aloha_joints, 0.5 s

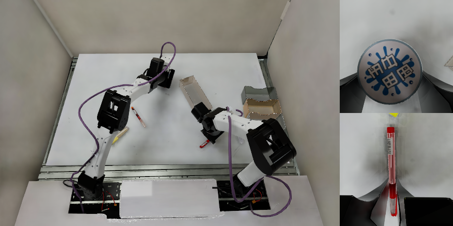R joints 32 90 48 -45 26 84, 236 -211 19, 27 -36 -89, -80 -60 0, 10. L joints -28 144 115 -7 0 -1, 583 11 28, 72 -36 -59, -44 -90 0, 64. Camera -158 -5 929, 50 -1 -86, -2 -100 0
[-0.491, 2.516, 2.002, -0.121, -0.001, -0.013, 0.79, 0.551, 1.576, 0.841, -0.793, 0.461, 1.475, 0.13]

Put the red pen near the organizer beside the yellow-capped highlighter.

[-0.497, 2.420, 2.004, -0.208, 0.011, 0.003, 0.59, 0.545, 1.576, 0.823, -0.787, 0.478, 1.477, 0.00]
